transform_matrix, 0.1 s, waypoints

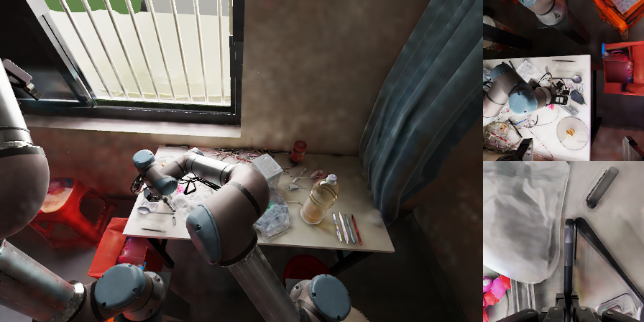R 397 339 20, 1 0 -100, -76 65 0, 8. L 383 580 568, 5 -34 -94, 1 94 -34, 88. Camera -103 -30 938, 64 0 -77, 4 -100 3
right matrix: -0.648 -0.762 0.008 0.397 -0.762 0.648 0.004 0.339 -0.008 -0.004 -1.000 0.020; gripper: 0.008
left matrix: -0.999 0.008 0.052 0.383 -0.010 0.940 -0.341 0.580 -0.051 -0.341 -0.939 0.568; gripper: 0.088

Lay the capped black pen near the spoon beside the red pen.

right matrix: -0.656 -0.755 0.006 0.401 -0.755 0.656 0.002 0.340 -0.006 -0.003 -1.000 0.019; gripper: 0.000
left matrix: -0.999 0.011 0.046 0.383 -0.005 0.939 -0.343 0.579 -0.047 -0.343 -0.938 0.568
